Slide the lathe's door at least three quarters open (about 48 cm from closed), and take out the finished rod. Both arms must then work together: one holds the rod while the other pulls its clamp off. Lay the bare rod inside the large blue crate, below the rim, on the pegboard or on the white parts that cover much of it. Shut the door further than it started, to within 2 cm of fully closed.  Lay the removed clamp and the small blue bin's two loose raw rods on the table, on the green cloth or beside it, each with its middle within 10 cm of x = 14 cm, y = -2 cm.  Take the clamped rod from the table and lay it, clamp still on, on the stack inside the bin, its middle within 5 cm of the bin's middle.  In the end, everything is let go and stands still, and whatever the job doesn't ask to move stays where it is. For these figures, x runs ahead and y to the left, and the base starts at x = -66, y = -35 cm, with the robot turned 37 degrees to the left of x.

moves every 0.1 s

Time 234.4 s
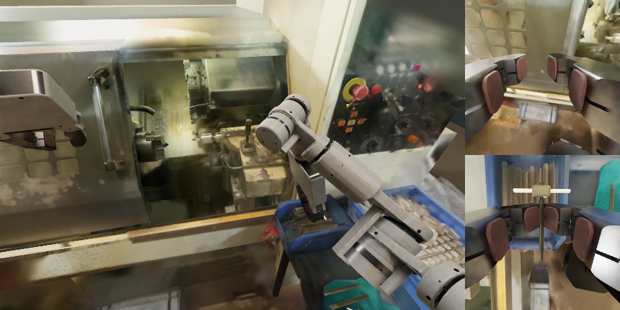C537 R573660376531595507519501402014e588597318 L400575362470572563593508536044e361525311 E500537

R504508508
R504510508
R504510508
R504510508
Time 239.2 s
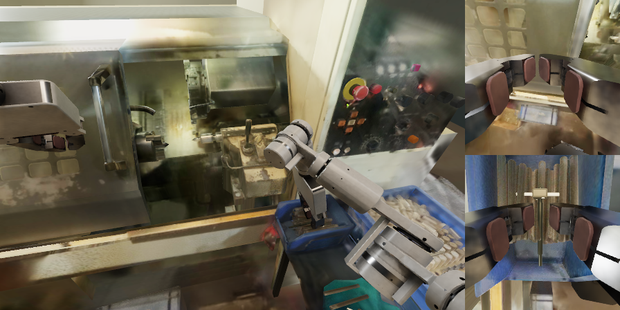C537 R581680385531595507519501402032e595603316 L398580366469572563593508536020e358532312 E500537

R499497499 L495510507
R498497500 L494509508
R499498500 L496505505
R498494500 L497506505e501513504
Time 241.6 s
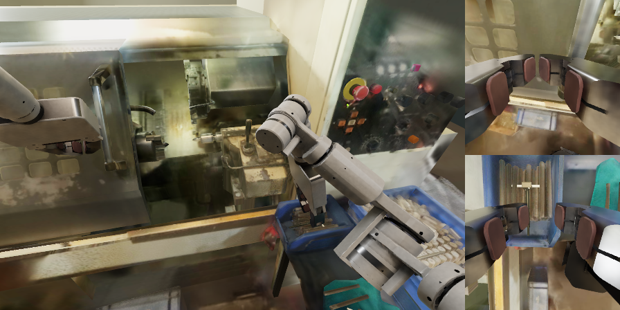C537 R572658373531595507519501402050e589598318 L398591377470572563593508536020e358547316 E500537

R502497489500500502513 L504500501
R504500487500500504513 L506500501500501499500
R504501487499500505500 L506500502
R504500488499500505500e516507499 L506500502
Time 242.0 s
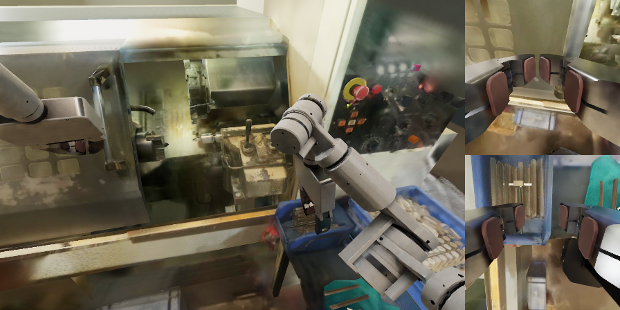C537 R573658368527596507519502402064e592601317 L400591377471572563593507535020e359547317 E500537

R504500488499500505500e516507499 L506500502500501500500
R506500488499500504500 L506500502
R504500492499500503512 L509501502500502499500
R504500495499500503511 L513501503
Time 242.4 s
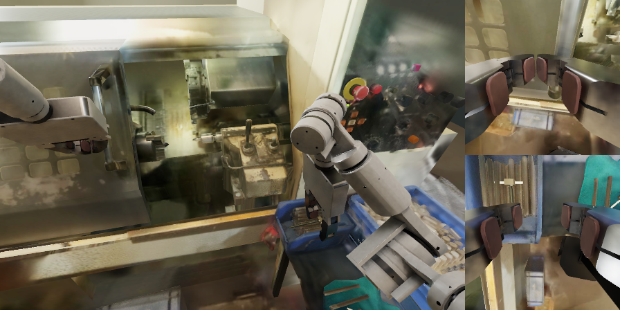C537 R575658364520598505519501402074e598605316 L403592378472572564594506534019e361547318 E500537

R504500496500500503500 L513500504501502499500
R504501496500500503500 L513500504
R504501496499500503500 L513501504500502499500e509504505
R504501496499500503500 L514500504e508505504
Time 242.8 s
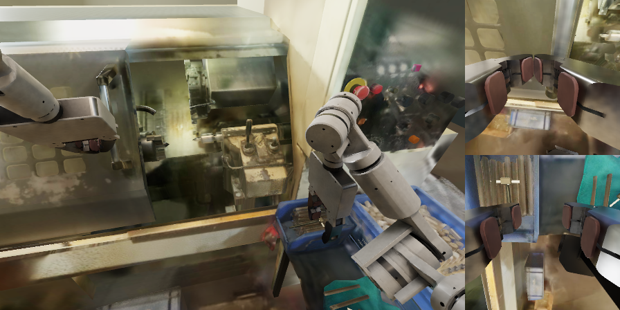C537 R577658362516599505519502402076e600607315 L409592380475572565595505531020e364548319 E500537

R503500496499500503500 L514501504500502499500
R503500497 L511500503
L510500503500502499500
Re506499501 L512501503
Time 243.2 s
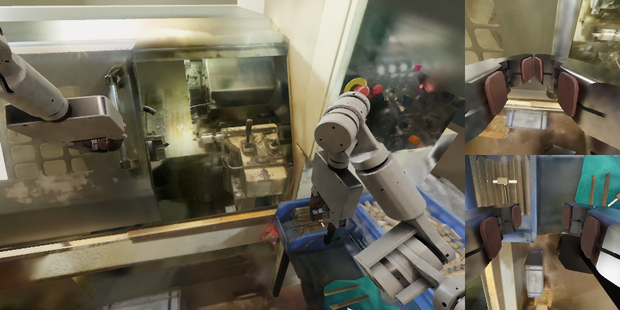C537 R578659361514599503519501402076e602608315 L414592382478572566596503529020e366548320 E500537

Re506498501 L513501504500502499500
L514500504
L513500504501502499500
L514500504
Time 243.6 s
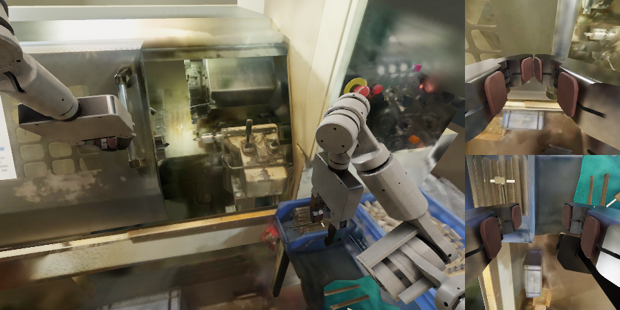C537 R578659360514599503519500402076e603607315 L420592383481572567597502526020e368548321 E500537

L513501504500502499500
L511501503
L510500503500501499500
L513500503500502499500
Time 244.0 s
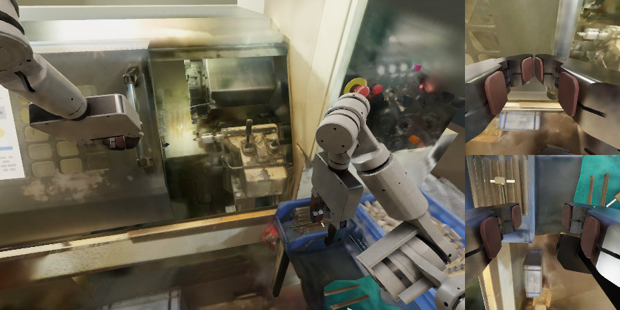C537 R578659360514599503519500402076e603607315 L425592385484572567597500524019e370549322 E500537

L514501503
L513500504501502499500
L513500504
L513501504500502499500
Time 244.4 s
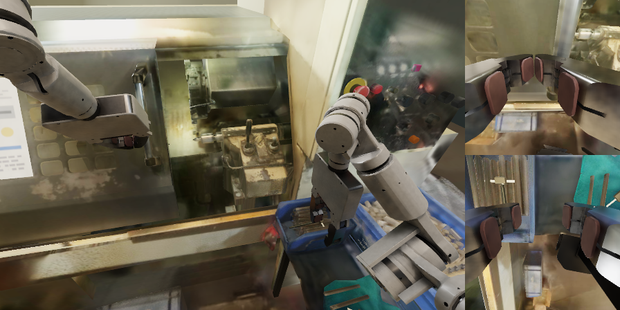C537 R578659360514599503519500402076e603607315 L431592387487572568598498521020e373549323 E500537

L514501504
L510500503500501499500
L511500503500502499500
L513500503
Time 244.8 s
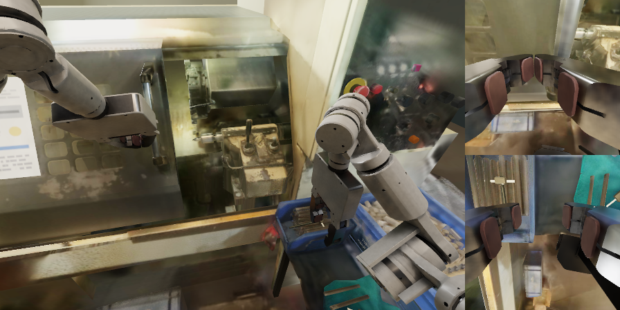C537 R578659360514599503519500402076e603607315 L436593388489572569598497519020e375549323 E500537

L513500503501502499500
L514500504e506505502
L513501504500502499500
L514501503
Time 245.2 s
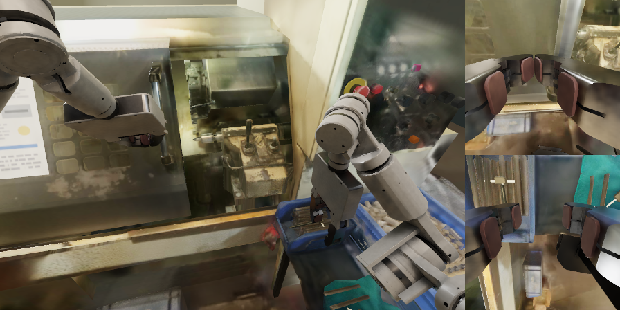C537 R578659360514599503519500402076e603607315 L441593390492571569599496516020e378550324 E500537

L513500503500502499500
L511500503
L511500503500502499500
L513501503
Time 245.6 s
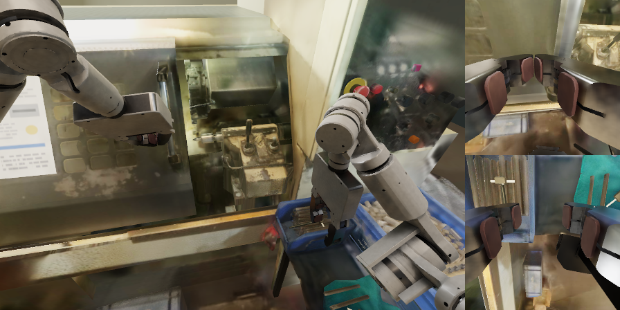C537 R578659360514599503519500402076e603607315 L447593391495572570599494513020e380551325 E500537

L513501504501502499500
L514500504
L513500503500502499500
L513501503
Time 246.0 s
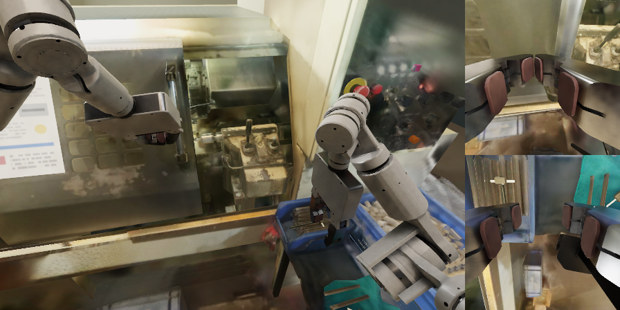C537 R578659360514599503519500402076e603607315 L452593393498571570599493510020e382551325 E500537

L513501504500502499500
L512500503
L511500503500501500500
L513500503501502499500
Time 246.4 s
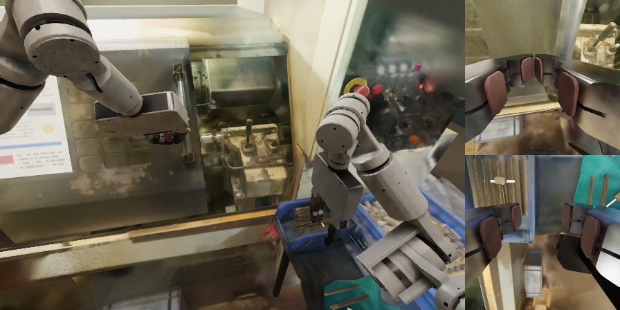C537 R578659360514599503519500402076e603607315 L458593395501571571599491508019e385551326 E500537

L513500503
L513501504500502499500
L514501504
L513500503500502499500
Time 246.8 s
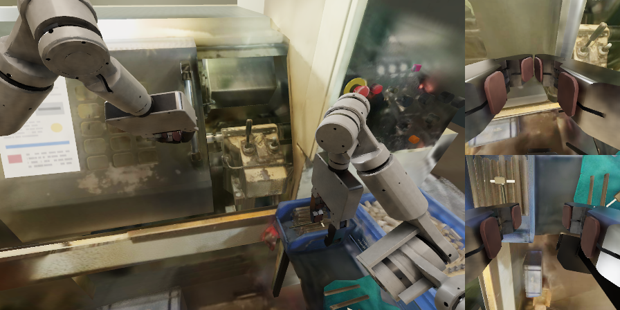C537 R578659360514599503519500402076e603607315 L464593396504570571599490505020e387552326 E500537

L513500503e507506502
L511500503500501499500e508506502
L512501502500502499500
L513501503
